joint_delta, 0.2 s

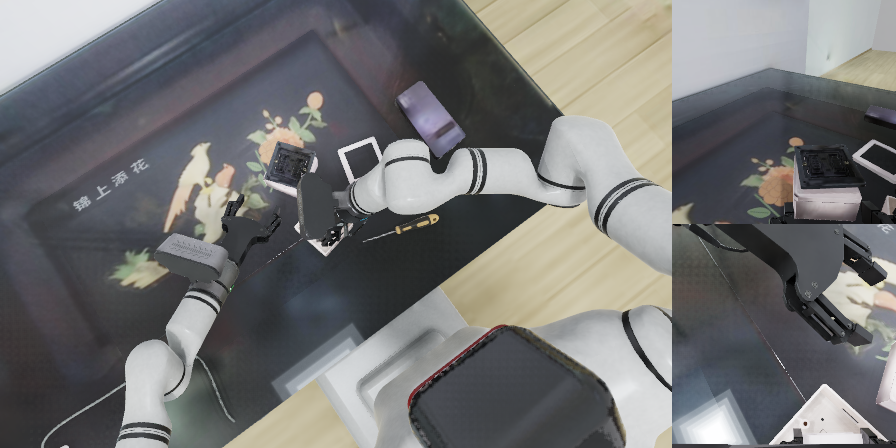R joints 45 109 -121 -83 -136 -72 176, 349 -15 45, 19 31 -93, 85 -53 0, 57. L joints -29 -87 141 70 22 19 -76, 435 70 96, 51 -70 -50, -81 -59 0, 65. Camera 209 52 841, 15 -11 -98, -58 -81 0

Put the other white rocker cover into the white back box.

R490508493517495522490509 L500500500500500500500501
